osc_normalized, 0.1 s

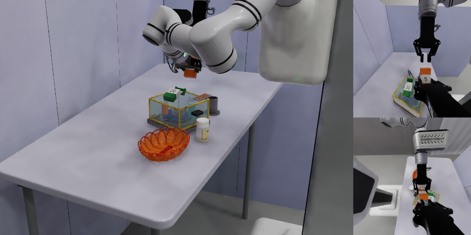R 292 -29 275, -3 40 -92, 100 5 -1, 20. L 290 18 211, 5 -84 -54, -100 -5 0, 36. Camera -151 1232 592, 34 -85 -39, -93 -37 1

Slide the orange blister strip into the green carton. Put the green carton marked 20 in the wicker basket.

[-0.037, -0.061, -0.110, 0.120, -0.016, -0.082, -0.31, -0.003, 0.092, -0.084, 0.124, 0.111, 0.191, 0.07]
